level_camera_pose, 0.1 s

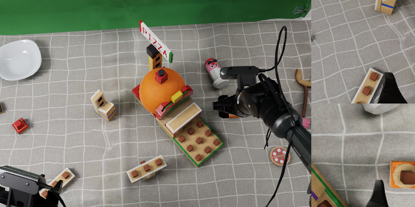R 207 875 348, -1 96 27, 100 0 4, 57. L -218 756 133, 19 71 68, 96 1 -28, 34. Camera 929, 0 92 38, 100 0 0
R552719337499596527600500504057 L445689283519571568596501472034

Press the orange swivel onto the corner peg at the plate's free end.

R552720337499597526600500502057 L445689283519571568596501472033
